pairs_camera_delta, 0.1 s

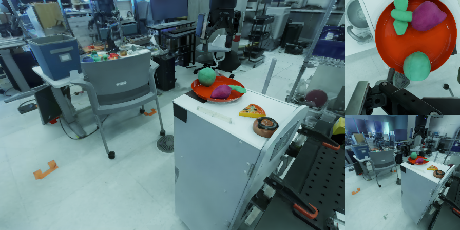R 141 -206 538, 2 81 59, -89 28 -35, 88. Camera 687, -2 -81 -59

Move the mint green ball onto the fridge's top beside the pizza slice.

position x=-3 y=+2 z=+9 rotation rx=+0.0 ry=+0.0 rz=+0.1
